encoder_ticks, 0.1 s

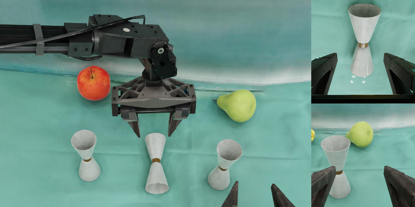R joints 33 28 27 -56 105 151, 5 -172 130, 99 -5 -10, -5 -100 0, 56. L joints 19 32 -15 -8 77 -73, 142 3 94, -14 1 -99, 10 -100 -2, 55. Camera -295 -19 715, 63 2 -78, 4 -100 0
2418,2362,2355,1411,3244,3764,56,2265,2407,1874,1961,2925,1213,55

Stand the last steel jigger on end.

2418,2362,2355,1411,3244,3764,56,2262,2408,1876,1960,2920,1212,55
